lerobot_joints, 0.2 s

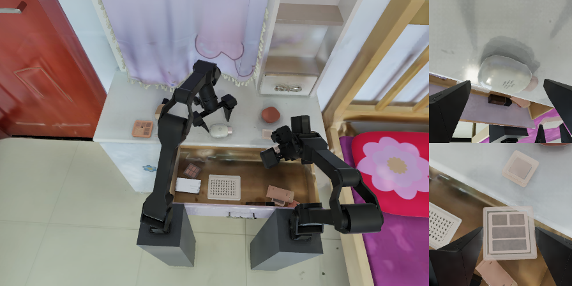R joints 6 74 33 -23 -10 -20, 273 -174 35, 42 22 -88, 46 -89 0, 55. L joints -16 135 115 -81 20 -46, 380 56 46, -26 -28 -92, 54 -84 10, 85. Camera -193 48 876, 51 2 -86, 4 -100 1
{"right_j1.pos": 5.6, "right_j2.pos": 74.1, "right_j3.pos": 33.5, "right_j4.pos": -23.2, "right_j5.pos": -10.2, "right_j6.pos": -19.8, "right_grip.pos": 64, "left_j1.pos": -16.4, "left_j2.pos": 134.9, "left_j3.pos": 115.3, "left_j4.pos": -81.3, "left_j5.pos": 19.9, "left_j6.pos": -46.1, "left_grip.pos": 99}

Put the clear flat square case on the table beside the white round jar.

{"right_j1.pos": -1.8, "right_j2.pos": 78.8, "right_j3.pos": 46.0, "right_j4.pos": -31.1, "right_j5.pos": -11.4, "right_j6.pos": -22.6, "right_grip.pos": 17, "left_j1.pos": -18.8, "left_j2.pos": 128.8, "left_j3.pos": 111.2, "left_j4.pos": -79.2, "left_j5.pos": 19.5, "left_j6.pos": -52.3, "left_grip.pos": 86}
